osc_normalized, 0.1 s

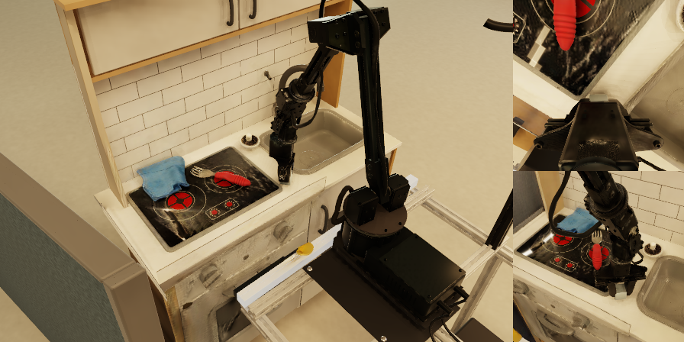R 258 -40 21, 2 0 -100, 63 -78 1, 24. Camera -286 446 660, 60 -45 -66, -60 -80 0

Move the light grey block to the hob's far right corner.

[0.023, 0.011, 0.045, 0.001, 0.006, 0.000, 0.51]
